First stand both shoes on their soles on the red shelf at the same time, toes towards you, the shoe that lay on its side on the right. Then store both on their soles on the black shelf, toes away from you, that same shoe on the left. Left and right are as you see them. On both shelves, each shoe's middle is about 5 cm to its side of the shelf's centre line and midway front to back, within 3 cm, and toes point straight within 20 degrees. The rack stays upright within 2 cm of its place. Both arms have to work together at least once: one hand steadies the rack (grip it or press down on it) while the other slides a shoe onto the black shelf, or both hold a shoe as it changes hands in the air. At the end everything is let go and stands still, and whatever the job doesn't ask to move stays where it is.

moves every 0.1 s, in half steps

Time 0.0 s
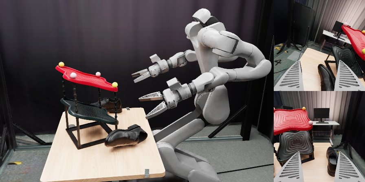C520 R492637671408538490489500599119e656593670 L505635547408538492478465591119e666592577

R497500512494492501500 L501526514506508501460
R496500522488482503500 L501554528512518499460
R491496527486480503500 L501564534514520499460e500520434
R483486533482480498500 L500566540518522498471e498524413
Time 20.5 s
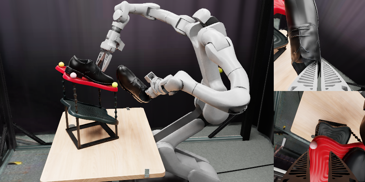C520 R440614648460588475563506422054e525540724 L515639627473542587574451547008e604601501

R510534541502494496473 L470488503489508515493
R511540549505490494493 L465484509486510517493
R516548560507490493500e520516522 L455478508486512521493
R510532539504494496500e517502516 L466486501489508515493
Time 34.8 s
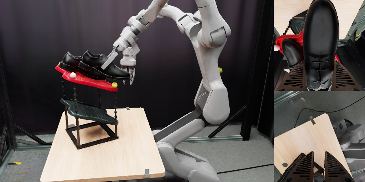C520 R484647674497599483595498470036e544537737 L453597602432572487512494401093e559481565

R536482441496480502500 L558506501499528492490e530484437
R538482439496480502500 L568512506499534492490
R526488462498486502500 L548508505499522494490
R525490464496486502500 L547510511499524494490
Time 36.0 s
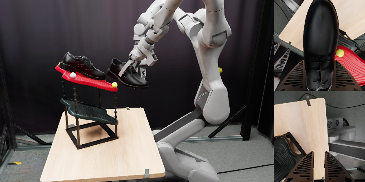C520 R502640650500597475600500500036e543533736 L484613616448580531442494419093e563482541

R516492479498492504500 L523568534501536494490
R509494487 L514546521503522494490
R507494489498496500500 L506548519502520496490
R507496491 L502560524502528498490
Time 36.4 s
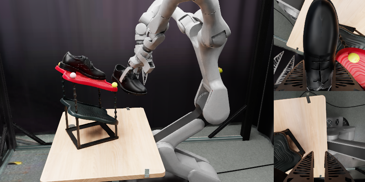C520 R504639647500597474600501503036e543532736 L486624620458581541426495432093e554487540

R505496490500496502500 L502554522502522496490
R505498494 L498550526504522496490
R507498495 L495558530506528499490e440552494
R504498496 L498550526506522499490e448548493
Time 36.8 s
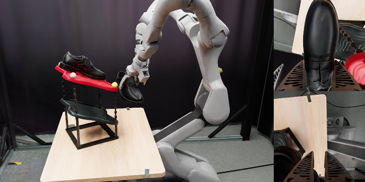C520 R504638646499596474600502504036e543532735 L486635623467582548415497447093e543495541

R504500498 L502552526506522499490
R504500500 L499560530506530501490
L502550526506524499490
L507550529508524499490
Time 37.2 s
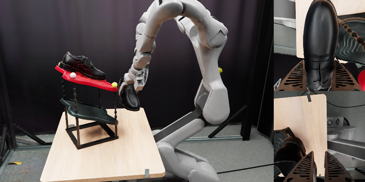C520 R504638646499596474600502505036e543532735 L486647626477581554407498463093e534504542

L511552531508530501490
L512542525506522499490
L518530526508520499490
L521524528510524501490
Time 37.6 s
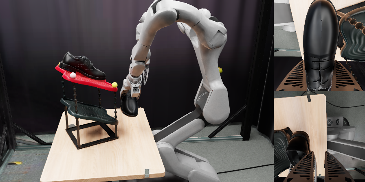C520 R505638646499596474600502505036e543532735 L488655629485580558403498478093e528512543

L524522526508522501490
L518514524506514501490
L518506518506514501490
L521502516508514499490e493520489
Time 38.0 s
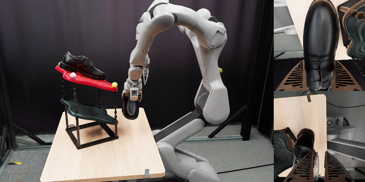C520 R505638646499597474600502505036e543532735 L492659631493578562400498491093e525517544

L519500516508512499490e493520487
L515498515508510501490
L514496517508510501490
L515496515506510499490
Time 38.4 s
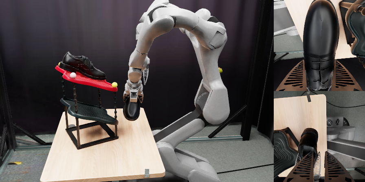C520 R505638646499597474600502505036e543532735 L494661631497577564400497498093e524520542

L515498513506510499490
L513496513506508501490
L511494513506504501490
L507492513
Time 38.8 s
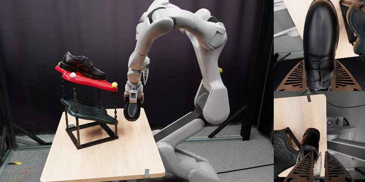C520 R505638646499597474600502505036e543532735 L495661632499576564400497502093e523521542

L505492513
L505492513
L505492513
L503494506
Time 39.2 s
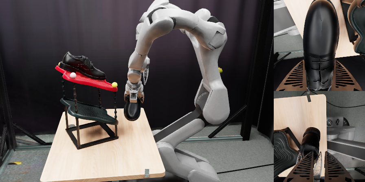C520 R505638646499597474600502505036e543532735 L496661633499575566400497502093e523521542

L502496504
hold
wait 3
R494522495496498498500
R489544493494494495500
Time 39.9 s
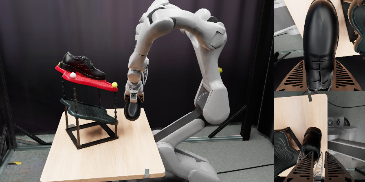C520 R503640645499596473600502506036e543533735 L496660633499575566400497502093e523521542

R497554490494496495500
R503548488
R505540488
R505524492
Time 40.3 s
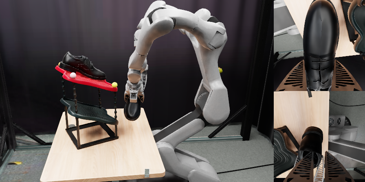C520 R503648644501596472600502508036e540536735 L496660633499575566400497502093e523521542

R507518493
R503520490
R505520490
R505518492
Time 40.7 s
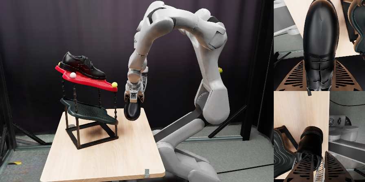C520 R503651643501596472600502508036e539537734 L496660633499575566400497502093e523521542

R505514492
R505514490
R505514490
R505514492
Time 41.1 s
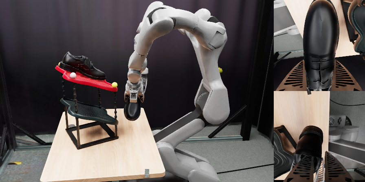C520 R503654642501596472600502508036e537537733 L496660633499575566400497502093e523521542

R505508494500502498464
R502504496500502498464
R502504500500500498482
R500504500500500498491
